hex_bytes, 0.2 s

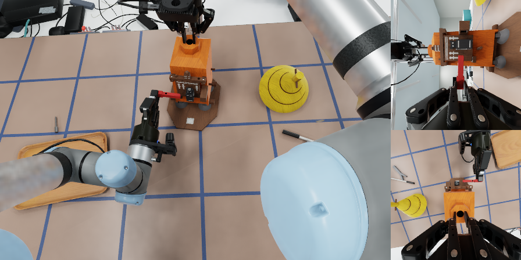R -43 508 512, 1 100 1, -99 0 16, 25. L -157 644 419, 14 -2 99, -1 100 2, 20. Camera 798, -5 91 42, 100 5 0

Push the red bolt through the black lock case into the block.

800800800800800800B8C818801807800800800FEF
